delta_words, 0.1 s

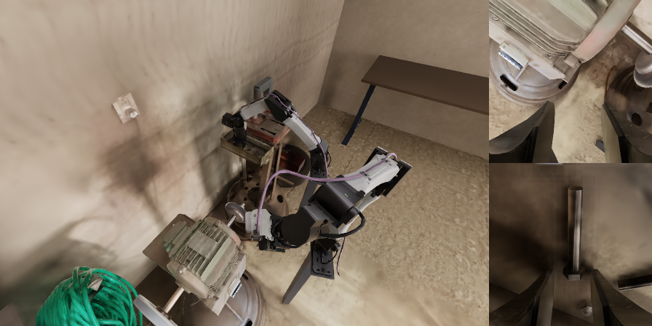R -31 902 965, 2 96 27, 100 -1 -6, 26. L 38 568 244, -79 61 12, -4 -24 97, 33. Camera 1834, 0 73 68, 100 0 0

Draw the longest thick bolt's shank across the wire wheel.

R right 1 up 2 away 3 tipaway 0 open 1 L tipaway 0 close 1
